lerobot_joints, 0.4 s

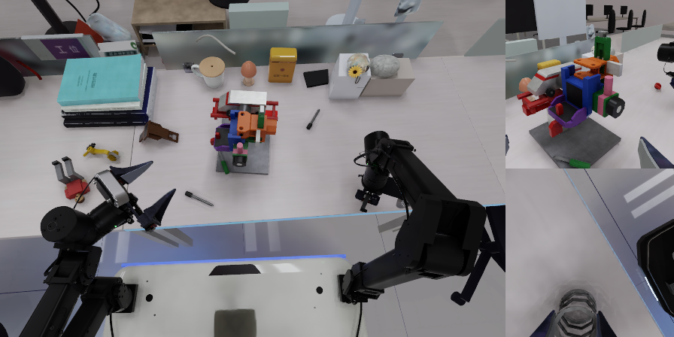R joints -9 98 60 -57 13 111, 253 -398 33, -14 -22 -97, -85 53 0, 28. L joints -2 38 18 21 46 -1, 244 162 250, 64 -77 0, -77 -64 -1, 86. Camera 32 -29 793, 39 -3 -92, -4 -100 1
{"right_j1.pos": -9.0, "right_j2.pos": 97.6, "right_j3.pos": 60.2, "right_j4.pos": -57.4, "right_j5.pos": 13.1, "right_j6.pos": 111.1, "right_grip.pos": 32, "left_j1.pos": -2.4, "left_j2.pos": 37.8, "left_j3.pos": 18.1, "left_j4.pos": 21.2, "left_j5.pos": 45.7, "left_j6.pos": -0.7, "left_grip.pos": 98}

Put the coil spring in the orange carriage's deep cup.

{"right_j1.pos": -8.9, "right_j2.pos": 94.8, "right_j3.pos": 65.9, "right_j4.pos": -65.0, "right_j5.pos": 11.3, "right_j6.pos": 110.9, "right_grip.pos": 0, "left_j1.pos": -2.4, "left_j2.pos": 37.8, "left_j3.pos": 18.1, "left_j4.pos": 21.2, "left_j5.pos": 45.7, "left_j6.pos": -0.7, "left_grip.pos": 99}
